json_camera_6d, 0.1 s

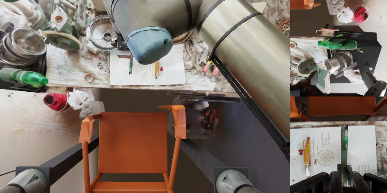R -56 -181 505, -2 11 99, -100 -6 -2, 12. L -600 18 213, -1 -38 92, -100 -2 -2, 87. Camera 625, 0 -8 -100
{"right": {"position": [-0.056, -0.181, 0.505], "rotation": [-0.055, 0.992, -0.115, -0.998, -0.058, -0.017], "gripper": 0.012}, "left": {"position": [-0.600, 0.018, 0.213], "rotation": [-0.024, 0.924, 0.382, -1.000, -0.018, -0.020], "gripper": 0.087}}

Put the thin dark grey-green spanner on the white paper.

{"right": {"position": [-0.093, -0.177, 0.542], "rotation": [0.011, 0.996, -0.090, -1.000, 0.011, -0.004], "gripper": 0.000}, "left": {"position": [-0.600, 0.018, 0.213], "rotation": [-0.024, 0.924, 0.382, -1.000, -0.018, -0.020], "gripper": 0.087}}
